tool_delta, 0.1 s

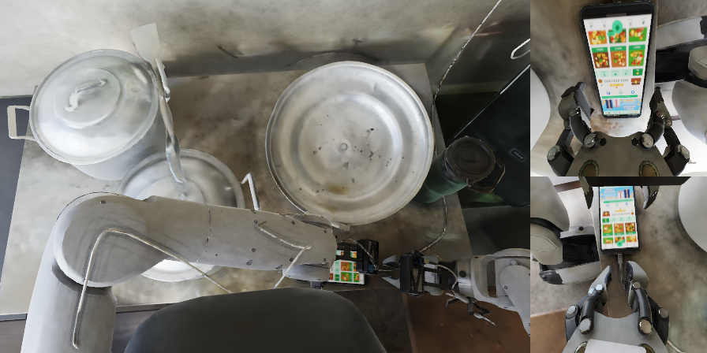R 271 808 49, -75 66 10, 14 0 99, 24. L 130 826 65, 25 97 -3, -11 0 -99, 103. Camera 837, 0 95 32, 100 0 0

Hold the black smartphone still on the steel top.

R500500500500500500501 L500499500500500500501
